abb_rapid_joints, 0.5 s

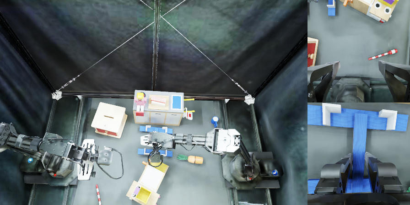R joints -12 30 -3 -13 63 -97, 144 -18 40, 20 -5 -98, 3 -100 5, 22. L joints -12 -31 20 3 85 -12, -36 236 287, -1 -26 -97, -100 0 1, 65. Camera -214 14 1245, 44 -1 -90, 2 -100 2
T_ROB_R: MoveAbsJ [-12.5,30.1,-3.3,-13.2,63.1,-97.3], vmax, fine, tool0;
T_ROB_R: g_MoveTo 21.8;
T_ROB_L: MoveAbsJ [-11.9,-30.8,19.9,2.5,85.3,-12.2], vmax, fine, tool0;
T_ROB_L: g_MoveTo 64.8;

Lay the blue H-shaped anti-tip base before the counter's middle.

T_ROB_R: MoveAbsJ [-12.0,30.6,-3.5,-13.4,63.5,-96.9], vmax, fine, tool0;
T_ROB_R: g_MoveTo 0.0;
